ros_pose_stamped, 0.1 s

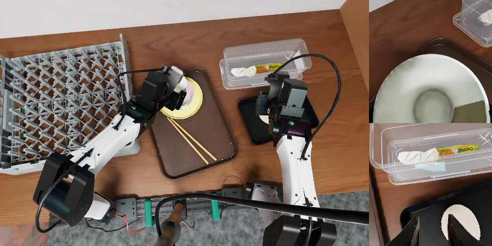R 313 -317 174, 69 -7 -72, -12 -99 -1, 25. L 387 -21 151, 64 -44 -63, -60 -80 -5, 74. Camera 20 -27 906, 29 -2 -96, -10 -100 -1
right_pose: {position: {x: 0.3135, y: -0.3172, z: 0.1735}, orientation: {x: 0.925, y: -0.055, z: 0.376, w: 0.018}}
right_gripper: {position: 0.0253}
left_pose: {position: {x: 0.3873, y: -0.0208, z: 0.1509}, orientation: {x: 0.853, y: -0.297, z: 0.414, w: 0.115}}
left_gripper: {position: 0.0739}

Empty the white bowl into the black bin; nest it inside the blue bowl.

right_pose: {position: {x: 0.3134, y: -0.3174, z: 0.1736}, orientation: {x: 0.925, y: -0.055, z: 0.376, w: 0.018}}
right_gripper: {position: 0.0256}
left_pose: {position: {x: 0.4013, y: -0.0326, z: 0.1375}, orientation: {x: 0.854, y: -0.290, z: 0.415, w: 0.121}}
left_gripper: {position: 0.0337}
